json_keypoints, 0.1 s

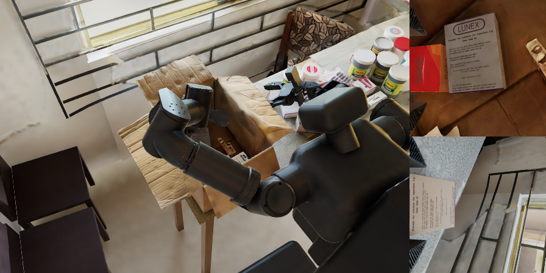R 534 -165 47, 73 48 -48, 55 -84 0, 90. L 479 227 58, 20 13 -97, -85 51 -11, 83. Camera -267 562 1209, 51 -29 -81, -49 -87 1
{"right": {"points": [446.5, -222.9, 105.3, 504.4, -119.6, 47.2, 564.3, -211.4, 47.1]}, "left": {"points": [454.5, 211.7, 174.3, 435.2, 253.6, 52.1, 523.0, 200.6, 63.6]}}

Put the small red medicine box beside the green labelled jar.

{"right": {"points": [445.1, -224.9, 106.7, 503.1, -121.7, 48.4, 563.0, -214.0, 48.4]}, "left": {"points": [457.3, 215.2, 148.0, 436.4, 257.2, 26.2, 524.3, 204.4, 36.5]}}
